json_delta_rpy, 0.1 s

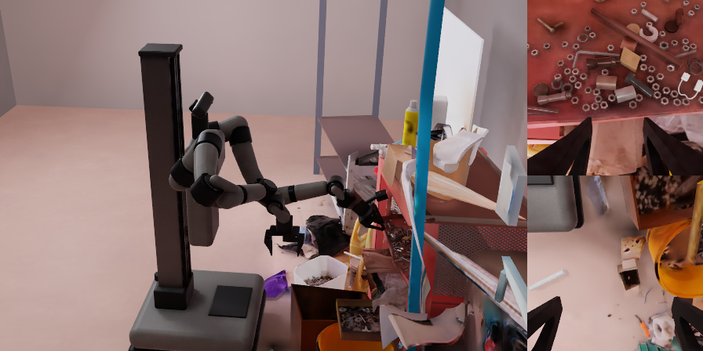R 310 -186 46, 3 -2 -100, 100 0 3, 89. L 652 43 50, 75 5 -66, 6 -100 -1, 41. Camera 473 -2130 1273, -11 90 -43, 99 12 0

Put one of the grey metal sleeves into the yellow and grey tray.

{"left": {"position": {"x": 7.1, "y": -1.4, "z": -3.1}, "rotation": {"roll": -1.1, "pitch": -0.3, "yaw": 0.5}}}
